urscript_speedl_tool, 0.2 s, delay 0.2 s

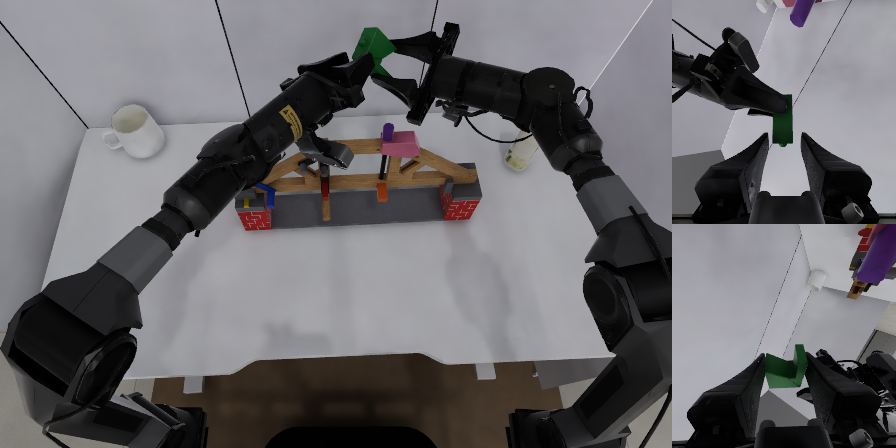R 68 456 484, -86 16 48, -40 39 -83, 46. L 17 432 458, 65 5 75, -68 47 56, 40. Camera 834, -2 90 44, 100 2 0

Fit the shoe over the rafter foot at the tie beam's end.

speedl(in_tool([0.000, 0.000, 0.000, 0.00, 0.00, 0.00]), a=5) # right
rq_move(255) # right
speedl(in_tool([-0.003, -0.002, 0.029, 0.00, 0.00, 0.00]), a=5) # left
rq_move(152) # left
